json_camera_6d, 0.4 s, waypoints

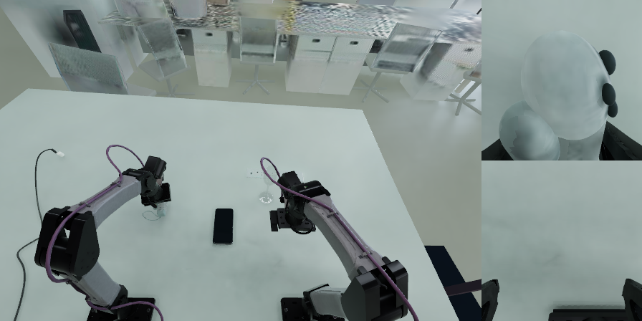R 167 235 740, -2 61 79, 100 1 2, 89. L -326 157 870, -8 41 91, 97 -18 16, 47. Camera 882, 2 -64 -77
{"right": {"position": [0.167, 0.235, 0.740], "rotation": [-0.003, -0.791, 0.612, 1.000, 0.010, 0.018], "gripper": 0.089}, "left": {"position": [-0.326, 0.157, 0.870], "rotation": [-0.226, -0.897, 0.381, 0.971, -0.177, 0.159], "gripper": 0.047}}

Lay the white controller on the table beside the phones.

{"right": {"position": [0.167, 0.235, 0.740], "rotation": [-0.004, -0.791, 0.612, 1.000, 0.009, 0.018], "gripper": 0.090}, "left": {"position": [-0.217, 0.229, 0.855], "rotation": [0.078, -0.915, 0.395, 0.997, 0.072, -0.030], "gripper": 0.003}}
